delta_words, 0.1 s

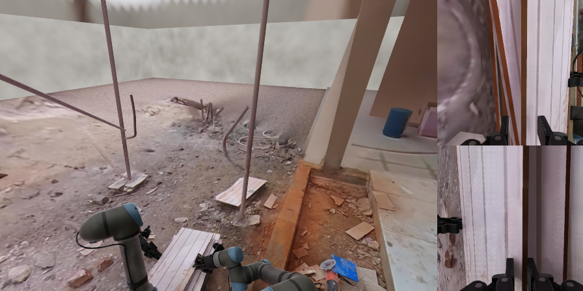R -130 1131 891, -71 64 29, 61 77 -20, 16. L -363 1160 982, 85 42 -31, 38 -90 -19, 33. Camera 1238, 0 40 92, 100 0 0

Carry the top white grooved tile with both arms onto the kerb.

R tipaway 0 close 15 L right 16 down 1 near 3 cw 1 close 6
